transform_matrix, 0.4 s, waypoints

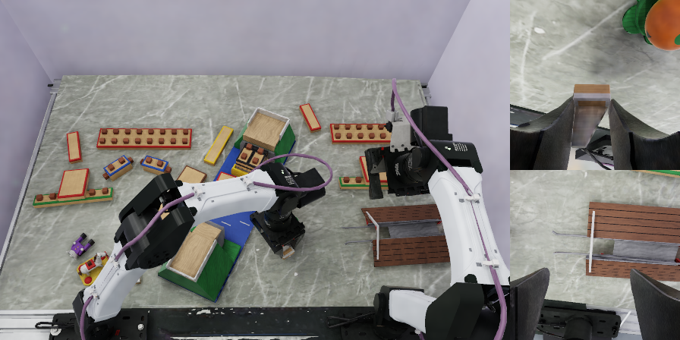R 243 -312 186, 42 6 -91, 11 -99 -1, 78. L 169 -95 47, 1 -5 -100, 53 -85 5, 31. Camera -189 9 974, 52 -4 -85, -2 -100 3
right matrix: 0.900 0.114 0.421 0.243 0.101 -0.993 0.055 -0.312 0.425 -0.007 -0.905 0.186; gripper: 0.078
left matrix: 0.848 0.531 0.014 0.169 0.531 -0.846 -0.047 -0.095 -0.013 0.047 -0.999 0.047; gripper: 0.031

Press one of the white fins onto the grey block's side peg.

right matrix: 0.901 0.114 0.420 0.243 0.101 -0.993 0.054 -0.312 0.423 -0.006 -0.906 0.185; gripper: 0.079
left matrix: 0.853 0.521 0.022 0.161 0.521 -0.853 -0.018 -0.097 0.009 0.027 -1.000 0.028; gripper: 0.000
